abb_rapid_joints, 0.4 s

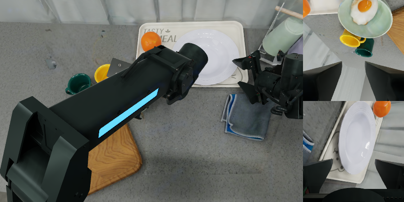R joints -1 131 66 27 -33 66, 512 -170 90, 64 53 -56, 45 33 83, 80. L joints -34 127 97 -56 -49 -112, 432 122 190, 41 60 -68, -91 30 -28, 37. Camera 144 2 734, 39 12 -91, 5 -99 -11
T_ROB_R: MoveAbsJ [-1.3,131.1,65.9,26.6,-32.5,65.6], vmax, fine, tool0;
T_ROB_R: g_MoveTo 79.6;
T_ROB_L: MoveAbsJ [-33.9,126.9,97.1,-56.4,-48.6,-111.5], vmax, fine, tool0;
T_ROB_L: g_MoveTo 36.9;

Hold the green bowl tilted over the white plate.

T_ROB_R: g_MoveTo 80.2;
T_ROB_L: MoveAbsJ [-35.3,126.4,97.3,-72.5,-46.4,-135.2], vmax, fine, tool0;
T_ROB_L: g_MoveTo 35.8;
